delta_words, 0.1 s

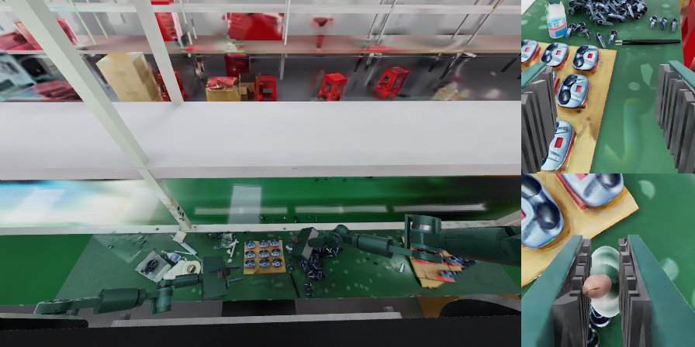R 166 968 320, -42 87 25, 51 0 86, 12. L -85 888 170, 88 43 20, 23 -1 -97, 41. Base. Camera 1050, 1 76 64, 100 -1 0

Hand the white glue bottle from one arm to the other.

R left 1 up 3 tipaway 0 close 4 L right 0 tipaway 0 open 1 B500500500
